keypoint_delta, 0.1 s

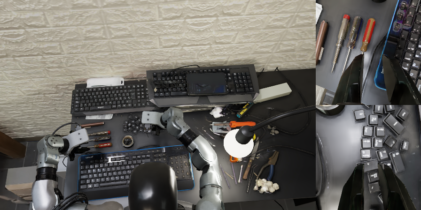R -38 966 419, -47 87 12, 10 -9 99, 15. L -293 917 320, 48 84 26, 36 8 -93, 22. Camera 1014, -2 88 48, 100 2 0

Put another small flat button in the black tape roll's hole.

R535492519533515498530511507 L500500500498499504502500496
